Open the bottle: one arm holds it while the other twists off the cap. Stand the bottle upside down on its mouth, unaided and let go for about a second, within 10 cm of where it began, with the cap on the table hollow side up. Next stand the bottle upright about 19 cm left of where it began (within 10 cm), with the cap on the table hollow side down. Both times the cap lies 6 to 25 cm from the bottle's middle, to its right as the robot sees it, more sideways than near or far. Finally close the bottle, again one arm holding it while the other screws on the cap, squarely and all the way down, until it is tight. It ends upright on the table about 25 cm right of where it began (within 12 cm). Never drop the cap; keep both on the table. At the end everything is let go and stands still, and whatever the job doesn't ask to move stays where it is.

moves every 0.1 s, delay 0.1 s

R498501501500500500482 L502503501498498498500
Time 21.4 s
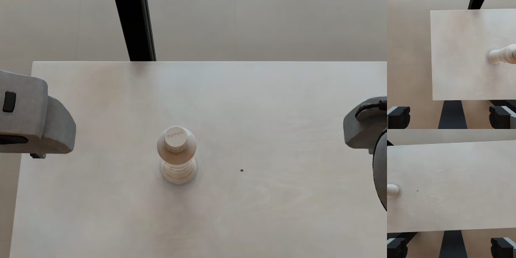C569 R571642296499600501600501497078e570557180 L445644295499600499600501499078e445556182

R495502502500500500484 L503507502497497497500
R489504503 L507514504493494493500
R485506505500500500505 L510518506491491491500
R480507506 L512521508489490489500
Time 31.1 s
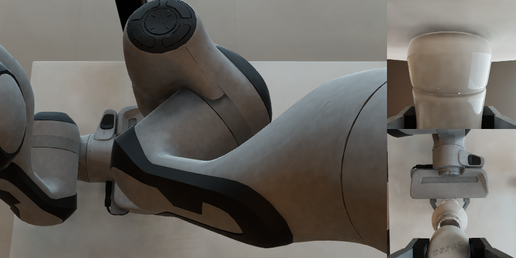C569 R497676315501600500500500600037e558556242 L499712315600500501499500600053e440596286

R507493501495504505490
R514486502492507508490 L500492500
R517483501490509510490 L500483500
R517482501490509510490 L500470500494500500490
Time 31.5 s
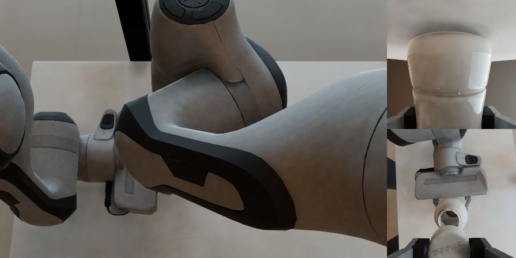C569 R501672316492599492508509599037e560555239 L500711314600500501499500600053e440594285

R515484502491509509490 L499464501487500500490
R509489501493506507490 L499470501488500500490
R512487502493507508490 L500478501487500499490
R516485502491510510490 L500482500483500499490
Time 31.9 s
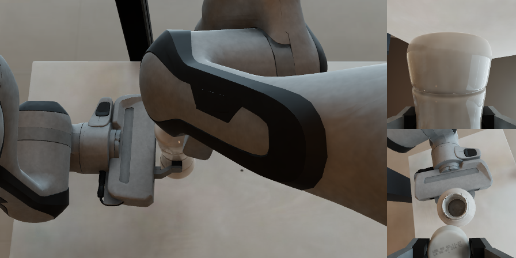C569 R506666316478596481518523596037e562553235 L499698315600501500500516599053e440584279

R516486503489510512490 L500488501467500500490
R512491504489510511490 L500494501453500500490
R507497504489510510490 L501500501450500500490
R507499504490510511490 L500500502451499500490
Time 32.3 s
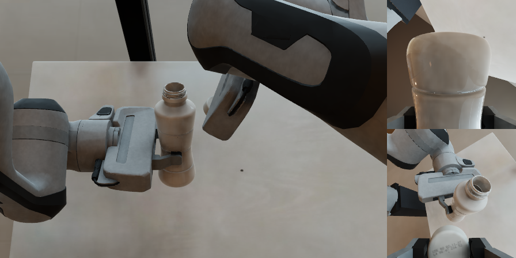C569 R512661317459587472528541587037e564553235 L499695314600500500500566575053e440581277

R508499505490510511490 L500498503451499500490
R508499505490511511490 L500498502451500500490
R506499505489510511490 L501498502450500499490
R507499505489510511490 L500498502450500499490
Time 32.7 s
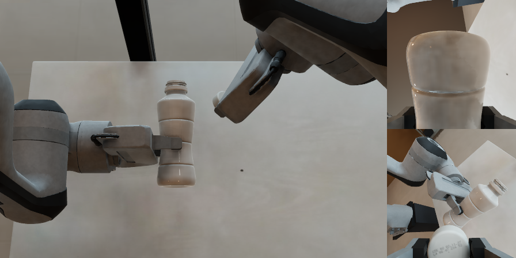C569 R515660319441574467533559574037e567554240 L499695314600500500500600507053e440581277

R507500505489510511490 L500498502451500499490
R507499505490511510490 L500498502451500500490
R507499504490511510490 L500499502450500500490
R507499504489511511490 L500499502450500500490
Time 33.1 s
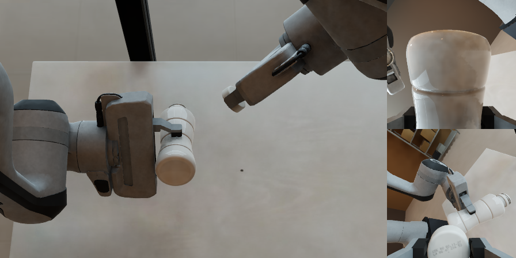C569 R518659321425558467532575558037e571556245 L499694314600500501500576436053e440581277

R508500504489511511490 L501498502450500500490
R509500505489510510490 L501498502451500500490
R508499505489510510490 L500505502465500500490
R507499505490511511490 L500512502478500500490
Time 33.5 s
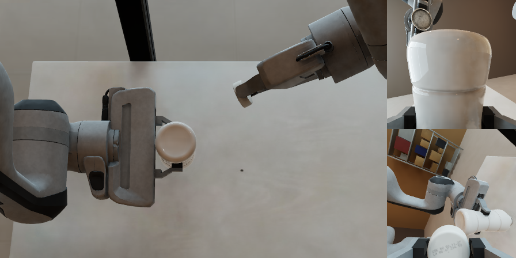C569 R521659323412539472527588539037e575558249 L499695315600500501501514401053e440581277

R508500505490511511490 L500514502490500499490
R508500503489510510490 L500512502
R508500505489510510490 L500507502
R507500505490510509490 L500505501
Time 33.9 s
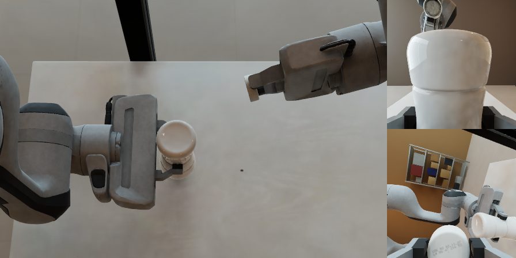C569 R524658325404521482517596521037e579560252 L499700315600500501501501400053e440585280

R505501502494507506490 L500504501
R504500501494506505490 L500504501
R504499503492507507490 L500504501
R506501503493507507490 L500504501
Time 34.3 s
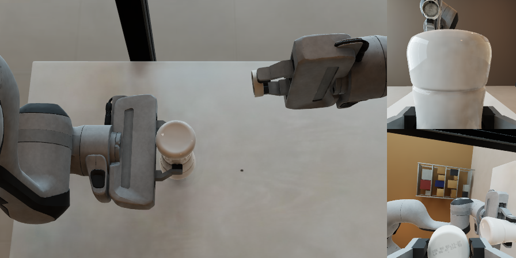C569 R526657326401509491508599509037e582561254 L499700315600499501501500400053e440585280

R506502502495505506490 L500504501
R504500502495505505490 L500504501
R502500501496503502490 L500504501
R501502499 L500504501
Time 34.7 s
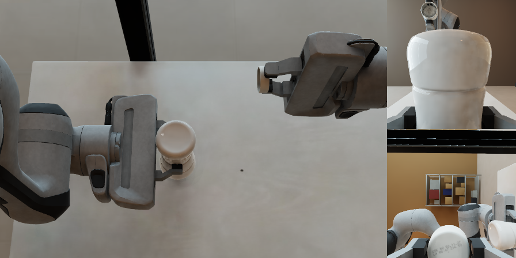C569 R528657328400500499500600501037e584562255 L499700315600499501501500400053e440585280

L500504501
L500504501
L500504501
L500504501
L500504501
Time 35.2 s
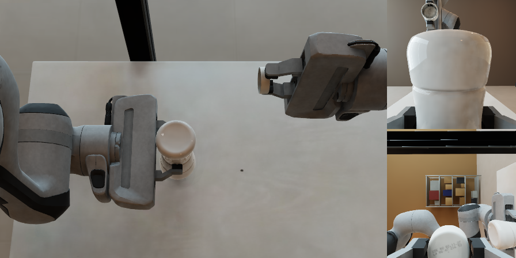C569 R528657327400500499500600500037e584562255 L499700315600499501501500400053e440585280

L500504501
L500502501
L500500501
L500500501500500500526
L500500501500500500526
L500500501500500500525
L500499501500500500505
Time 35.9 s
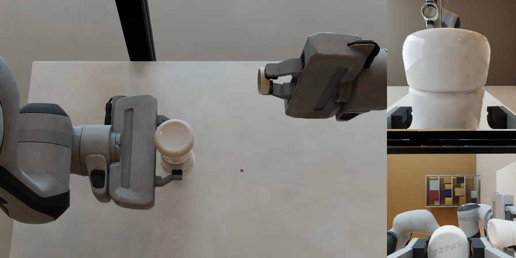C569 R528657327400500499500600500037e584562255 L499700315600500501501500400076e439585280

L491494501
L481489501
L471476500502500500500
L469468499505500500500
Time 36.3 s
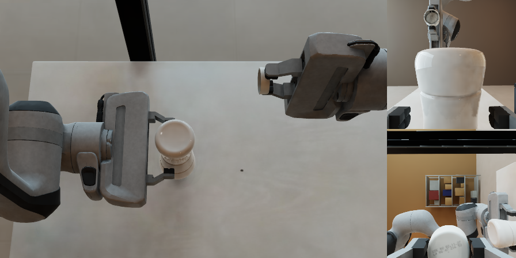C569 R528657327400500499500600500037e584562255 L494697315600500501501501400076e438582278

L481458499511500500500
L493453499516500500500
L501451498517500500500
L500452498517500500500
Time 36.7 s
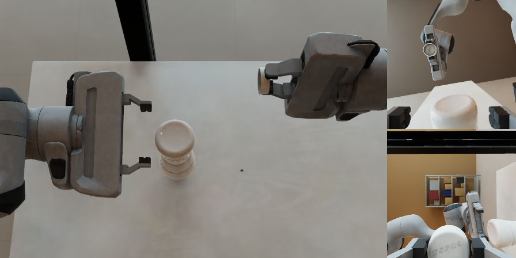C569 R528657327400500499500600500037e584562255 L487679315600500500500520402076e436570266

L498463499513499500500
L499474499509499500500
L500489499528500499500
L501497499548500499500
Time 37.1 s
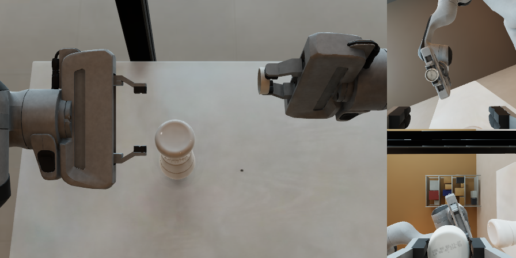C569 R528657327400500499500600500037e584562255 L487665315600500500500544410077e438562255

L500502499550500499500
L500501500531500500500
L500500500532500500500
L500500500548500500500
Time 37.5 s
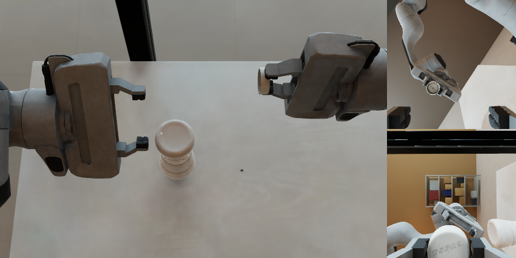C569 R528657327400500499500600500037e584562255 L487664315600500500500588452077e438561254

L500500499550500499500
L500500499531500499500
L500500499532500500500
L500500500547500500500
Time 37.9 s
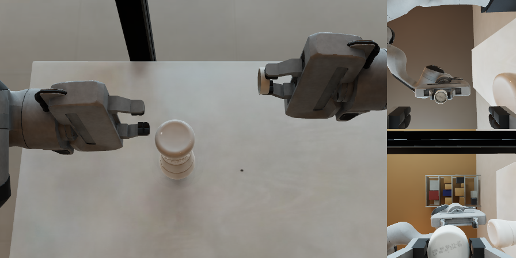C569 R528657327400500499500600500037e584562255 L487664315600500500500599512077e438561254

L500501499549500500500
L500501499530500500500
L500501499532500500500
L500500500548500500500
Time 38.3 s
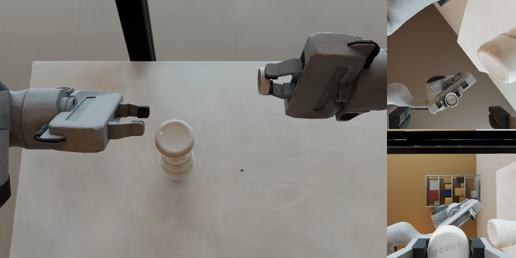C569 R528657327400500499500600500037e584562255 L487665315600501500499574567077e438561254

L500500500550500499500
L499500499531500499500
L509497505512500500485
L518493512508500500485
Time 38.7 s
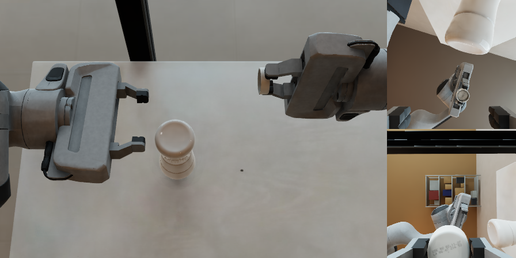C569 R528657327400500499500600500037e584562255 L487665315600500500500528596071e438561254

L527490518511500500500
L529490519512500500508
L528490519512499500500
L517494512507499500500
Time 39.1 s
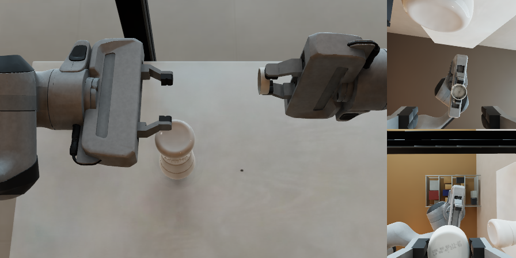C569 R528657327400500499500600500037e584562255 L498661322600500500500511599062e441561255

L519496509504500500500
L525496509506500499500
L536494512507500500500
L536498508503499500500
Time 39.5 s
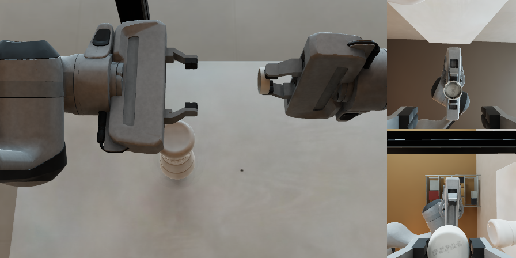C569 R528657327400500499500600500037e584562255 L508658326600500500500502600062e444562255

L528499503
L524501501
L520501502
L516500502
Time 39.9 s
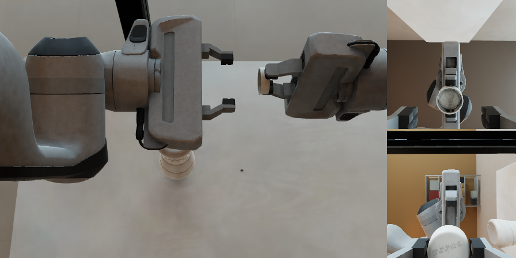C569 R528657327400500499500600500037e584562255 L519658327600500501499500600062e448562256

L512500501
L511500501
L510500502
L508501502
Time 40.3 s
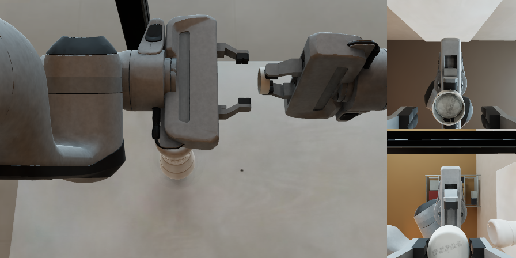C569 R528657327400500499500600500037e584562255 L524658327600500501499500600062e449563257

L507501501
L508500501
L509500501
L505500501
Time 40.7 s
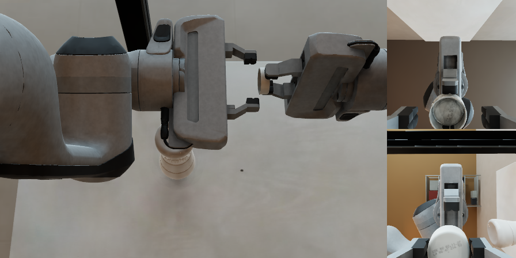C569 R528657327400500499500600500037e584562255 L527658327600500501499500600062e450563257

L502501501
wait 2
L502499500
L504498500
L505498499
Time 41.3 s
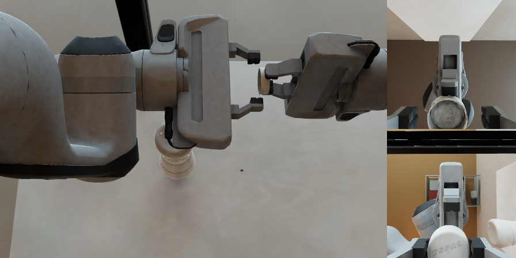C569 R528657327400500499500600500037e584562255 L528658327600500501499500600062e451563258

L504499499
L502499500501500500460
L501499500501500500460
L500499500500500500460
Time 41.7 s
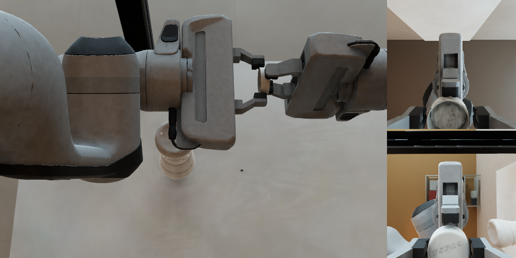C569 R528657327400500499500600500037e584562255 L530657327600500501499500600041e451563257

L500499501500500500464
L500499501500500500464
L500499501500500500464
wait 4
R500501500500500500525
R500501499500500500525
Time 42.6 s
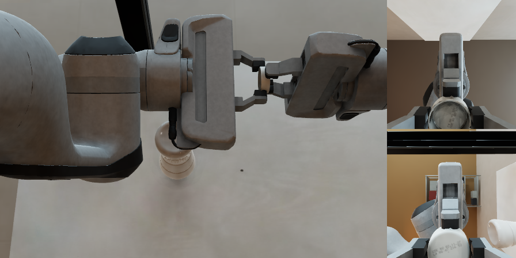C569 R528657328400500499500600500037e584562255 L530657327600500500500499600037e451563257

R500501499500500500525
R501500502501500500506 L500502498
R501499503 L500502497
hold
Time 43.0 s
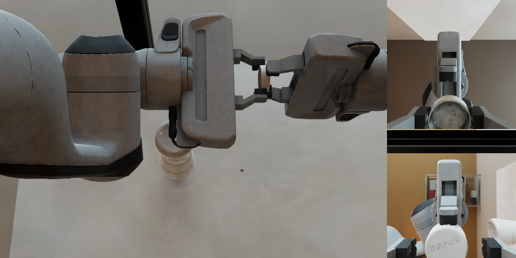C569 R528657327400500499500600500062e584562255 L530657327600500501499500600037e451563257

hold
R510500500
R520500500
R530499500 L501502500499500503490
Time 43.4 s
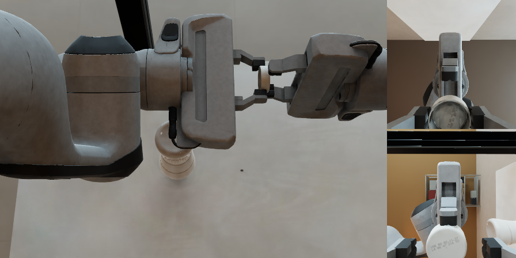C569 R531658327400501499501600500062e585562255 L530657327600500501499499600037e451563257

R531499500 L503504501498501506490
R528500501 L506507504497501511490
R526500501 L508509506497502515490
R523500500 L509511507497502518490
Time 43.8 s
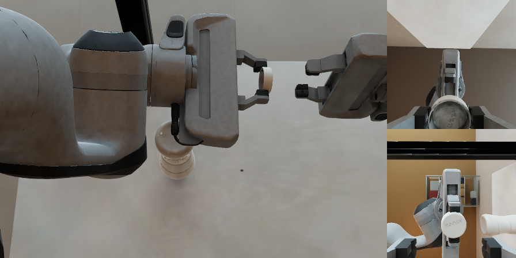C569 R543658327400500499500600500062e589563255 L531660328599512499501503600037e453562256

R521499500 L509510507496502518490
R518499500 L508511507496502518490
R517499501 L508512507496502519490
R516500501 L508512507495502519490
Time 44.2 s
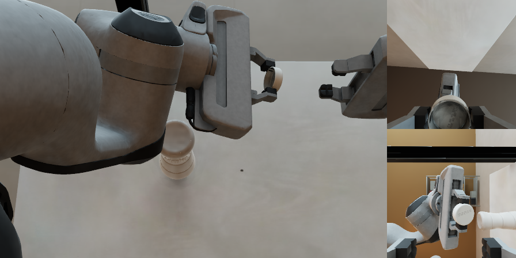C569 R552658327400500499500600500062e592564255 L534665330592538495502508600037e456562255

R515500501 L509513507495502518490
R513499500 L508513508496502518490
R512499500 L508513509496502519490
R511499500 L509513508496502519490
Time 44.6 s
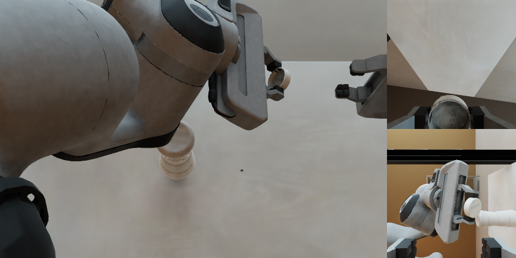C569 R558658327400500499500600500062e594565255 L538670333578561489502515599037e461564256

R510500501 L508515508497501519490
R509500500 L505523507499501519490
R508499500 L505528507501502519490
R507499500 L504533506503501517490
